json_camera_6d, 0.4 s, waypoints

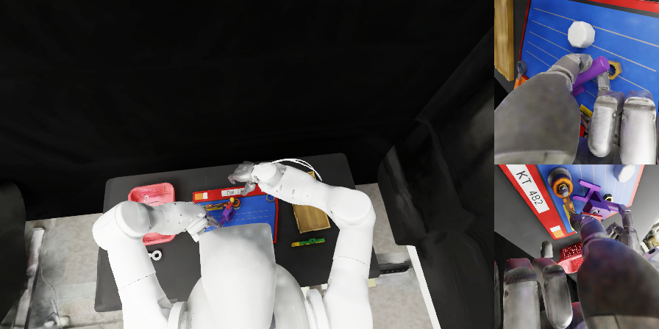R -33 95 1208, -14 51 85, 59 73 -34, 41, tips -52 -69 198, -49 -121 198, -26 -77 96, -8 -80 90, 10 -87 79. L -122 273 1235, 61 63 48, -59 -3 80, 15, tips -44 83 191, -44 108 192, -25 79 99, -6 81 93, 14 87 83. Camera 1295, -1 -43 -90
{"right": {"position": [-0.033, 0.095, 1.208], "rotation": [0.797, -0.449, 0.403, 0.586, 0.735, -0.341], "gripper": 0.041, "thumb": [-0.052, -0.069, 0.198], "index": [-0.049, -0.121, 0.198], "middle": [-0.026, -0.077, 0.096], "ring": [-0.008, -0.080, 0.090], "little": [0.010, -0.087, 0.079]}, "left": {"position": [-0.122, 0.273, 1.235], "rotation": [-0.519, 0.778, -0.354, -0.595, -0.031, 0.803], "gripper": 0.015, "thumb": [-0.044, 0.083, 0.191], "index": [-0.044, 0.108, 0.192], "middle": [-0.025, 0.079, 0.099], "ring": [-0.006, 0.081, 0.093], "little": [0.014, 0.087, 0.083]}}

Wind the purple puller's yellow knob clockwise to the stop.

{"right": {"position": [-0.035, 0.095, 1.208], "rotation": [0.793, -0.460, 0.400, 0.595, 0.727, -0.343], "gripper": 0.040, "thumb": [-0.053, -0.068, 0.198], "index": [-0.049, -0.121, 0.198], "middle": [-0.026, -0.077, 0.096], "ring": [-0.008, -0.080, 0.090], "little": [0.010, -0.087, 0.079]}, "left": {"position": [-0.122, 0.272, 1.236], "rotation": [-0.519, 0.778, -0.354, -0.595, -0.031, 0.803], "gripper": 0.000, "thumb": [-0.044, 0.083, 0.191], "index": [-0.044, 0.108, 0.192], "middle": [-0.025, 0.079, 0.099], "ring": [-0.006, 0.081, 0.093], "little": [0.014, 0.087, 0.083]}}
